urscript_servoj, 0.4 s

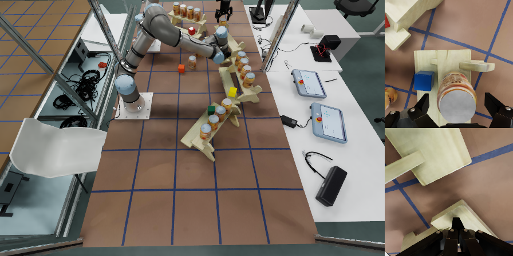R joints 110 -47 80 -142 -79 131, 689 76 60, 22 30 -93, -93 35 -10, 0. L joints -79 -116 -78 -76 90 -98, 685 378 199, 0 0 -100, 94 34 0, 88. Camera 428 -1130 1005, -1 49 -87, 100 0 -1
servoj([1.9197, -0.8182, 1.3916, -2.4795, -1.3720, 2.2923]) # right
rq_move(255) # right
servoj([-1.3721, -2.0304, -1.3546, -1.3184, 1.5684, -1.7162]) # left
rq_move(0) # left

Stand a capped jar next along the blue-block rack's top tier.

servoj([1.9203, -0.8147, 1.3907, -2.4764, -1.3727, 2.2926]) # right
rq_move(254) # right
servoj([-1.3037, -1.8914, -1.3217, -1.4930, 1.5685, -1.6478]) # left
